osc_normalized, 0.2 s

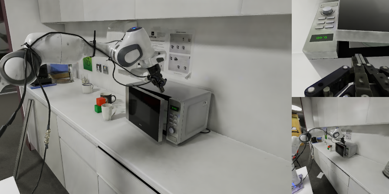R 813 -112 288, 50 -5 -87, 10 100 0, 0. Camera 89 -783 571, 64 70 -31, 74 -67 2

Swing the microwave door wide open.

[0.010, 0.000, -0.132, 0.002, -0.004, 0.002, 1.00]
